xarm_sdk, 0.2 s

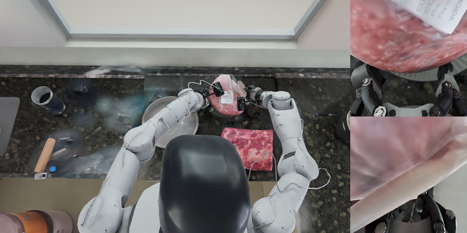R 631 -327 62, 59 48 -65, 65 18 74, 0. L 574 -143 48, 37 -51 -78, -90 -40 -16, 96. Camera 68 30 1164, 35 1 -94, 1 -100 -1
right.set_servo_cartesian([631.5, -326.9, 61.9, 131.2, -11.8, 119.0])
right.set_gripper_position(0)
left.set_servo_cartesian([573.8, -143.3, 48.4, -168.2, -37.1, -73.2])
left.set_gripper_position(678)

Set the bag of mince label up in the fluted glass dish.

right.set_servo_cartesian([633.8, -329.0, 64.6, 131.1, -11.6, 118.9])
left.set_servo_cartesian([572.0, -139.4, 46.3, -168.7, -36.9, -72.9])
left.set_gripper_position(659)
